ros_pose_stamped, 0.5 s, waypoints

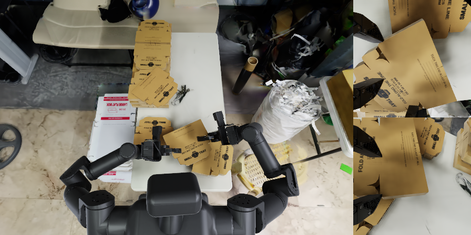R 422 -172 117, 20 48 -86, 39 -84 -38, 76. L 332 -4 111, 19 -51 -84, -7 -86 51, 75. Camera 60 -12 1241, 39 0 -92, 2 -100 1
right_pose: {position: {x: 0.4216, y: -0.1721, z: 0.1168}, orientation: {x: -0.948, y: -0.170, z: -0.146, w: 0.225}}
right_gripper: {position: 0.0758}
left_pose: {position: {x: 0.3323, y: -0.0037, z: 0.1114}, orientation: {x: 0.958, y: -0.008, z: 0.102, w: 0.266}}
left_gripper: {position: 0.0747}

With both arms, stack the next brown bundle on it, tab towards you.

right_pose: {position: {x: 0.4197, y: -0.0821, z: 0.1168}, orientation: {x: -0.949, y: -0.123, z: -0.149, w: 0.250}}
right_gripper: {position: 0.0699}
left_pose: {position: {x: 0.3712, y: 0.0471, z: 0.1214}, orientation: {x: 0.957, y: -0.032, z: 0.101, w: 0.270}}
left_gripper: {position: 0.0700}
